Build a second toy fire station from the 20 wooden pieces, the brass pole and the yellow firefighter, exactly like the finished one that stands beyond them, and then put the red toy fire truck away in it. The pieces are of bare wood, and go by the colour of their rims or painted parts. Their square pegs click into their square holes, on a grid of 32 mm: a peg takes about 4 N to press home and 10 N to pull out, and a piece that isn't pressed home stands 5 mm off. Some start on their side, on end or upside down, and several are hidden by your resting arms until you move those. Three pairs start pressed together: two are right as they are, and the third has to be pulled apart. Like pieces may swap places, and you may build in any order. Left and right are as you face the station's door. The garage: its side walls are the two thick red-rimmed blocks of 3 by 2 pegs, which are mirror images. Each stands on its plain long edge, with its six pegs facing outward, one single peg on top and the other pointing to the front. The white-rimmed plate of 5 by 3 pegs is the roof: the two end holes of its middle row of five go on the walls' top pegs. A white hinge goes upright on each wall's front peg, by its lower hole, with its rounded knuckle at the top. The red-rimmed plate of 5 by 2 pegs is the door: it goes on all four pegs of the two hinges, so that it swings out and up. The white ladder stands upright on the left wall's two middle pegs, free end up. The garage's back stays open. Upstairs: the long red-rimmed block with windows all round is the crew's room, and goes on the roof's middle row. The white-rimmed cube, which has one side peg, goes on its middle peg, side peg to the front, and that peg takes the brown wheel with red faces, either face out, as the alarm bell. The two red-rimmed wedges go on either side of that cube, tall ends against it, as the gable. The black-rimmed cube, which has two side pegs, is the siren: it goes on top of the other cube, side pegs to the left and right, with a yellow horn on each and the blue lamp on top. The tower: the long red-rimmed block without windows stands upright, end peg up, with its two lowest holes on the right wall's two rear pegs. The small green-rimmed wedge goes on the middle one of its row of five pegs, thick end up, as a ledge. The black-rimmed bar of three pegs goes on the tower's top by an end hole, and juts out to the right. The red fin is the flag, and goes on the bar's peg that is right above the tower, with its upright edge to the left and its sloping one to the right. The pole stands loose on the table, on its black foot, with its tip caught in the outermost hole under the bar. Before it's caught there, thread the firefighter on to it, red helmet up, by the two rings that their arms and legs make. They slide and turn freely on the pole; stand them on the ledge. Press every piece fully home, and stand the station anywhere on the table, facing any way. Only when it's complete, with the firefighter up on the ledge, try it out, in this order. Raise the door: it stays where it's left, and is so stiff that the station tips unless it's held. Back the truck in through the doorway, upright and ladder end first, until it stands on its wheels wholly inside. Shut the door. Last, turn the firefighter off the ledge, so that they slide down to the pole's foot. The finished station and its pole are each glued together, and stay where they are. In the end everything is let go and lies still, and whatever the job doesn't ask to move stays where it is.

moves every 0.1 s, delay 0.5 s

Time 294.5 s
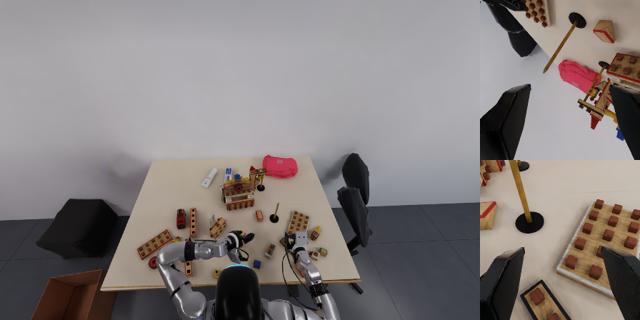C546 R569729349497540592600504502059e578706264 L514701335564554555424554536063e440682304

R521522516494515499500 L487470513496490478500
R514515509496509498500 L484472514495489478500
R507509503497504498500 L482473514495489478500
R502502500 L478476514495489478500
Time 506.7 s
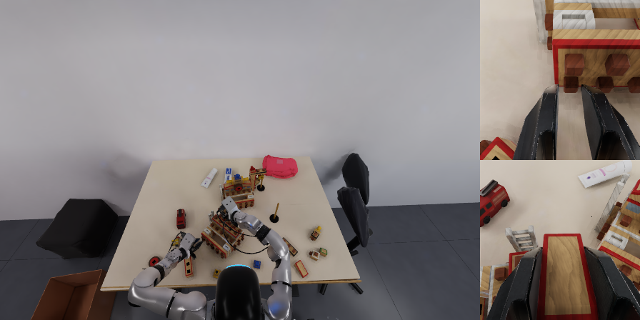C546 R481710369438551560569499572031e540688313 L455739342554549569579500439018e424684281

R496507498
R497507499
R497506500
R497506500501499501490
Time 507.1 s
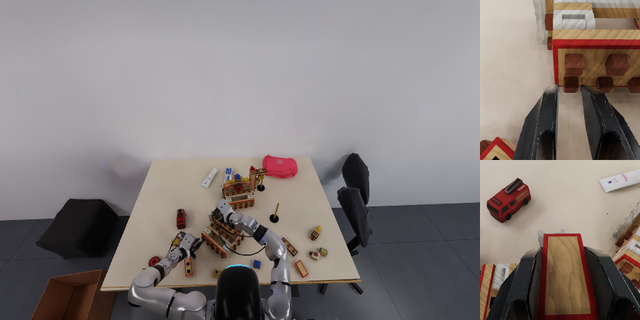C546 R475709364434552554563499578031e538687313 L455739342554549569579500439018e424684281

R497506500
R498503499
R498500499
R498498500
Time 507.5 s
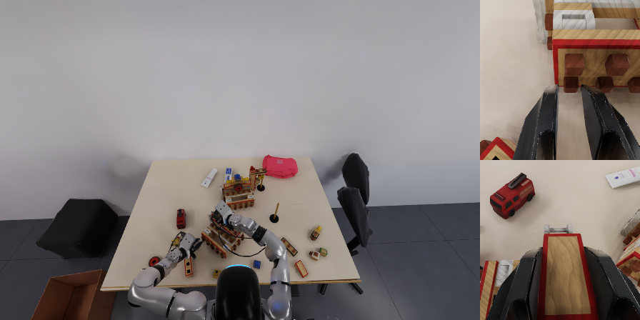C546 R474712363433553552562500579031e538688313 L455739342554549569579500439018e424684281

R499498501
R499498501
R499498500
R499498500
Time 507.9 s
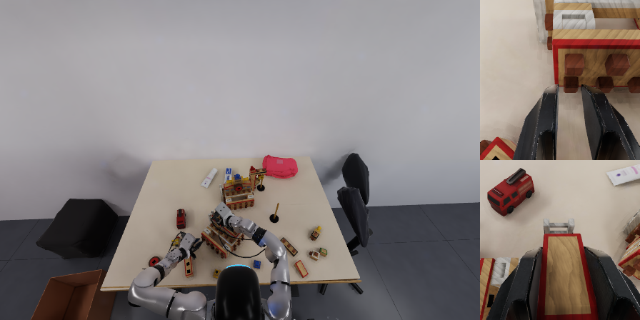C546 R474715363433553552561499579031e538690313 L455739342554549569579500439018e424684281

R499498500
R499498500
R499498500
R499498500
R499498500
R499498500
R499498501
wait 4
R499500500
R499502500
